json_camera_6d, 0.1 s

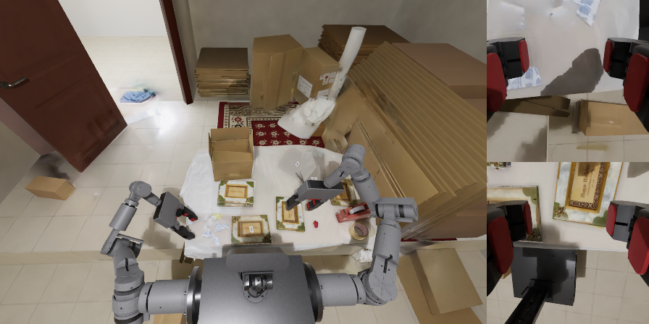R 311 250 1096, -18 52 83, 98 7 17, 106. L -320 415 1243, 47 65 60, 0 68 -73, 106. Camera 1256, 2 -64 -77
{"right": {"position": [0.311, 0.250, 1.096], "rotation": [-0.030, -0.848, 0.528, 0.984, 0.069, 0.167], "gripper": 0.106}, "left": {"position": [-0.320, 0.415, 1.243], "rotation": [0.882, -0.344, -0.323, -0.003, 0.681, -0.732], "gripper": 0.106}}

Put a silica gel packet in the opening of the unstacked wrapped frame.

{"right": {"position": [0.310, 0.253, 1.097], "rotation": [-0.038, -0.844, 0.535, 0.984, 0.062, 0.168], "gripper": 0.106}, "left": {"position": [-0.313, 0.409, 1.237], "rotation": [0.882, -0.344, -0.323, -0.004, 0.678, -0.735], "gripper": 0.106}}
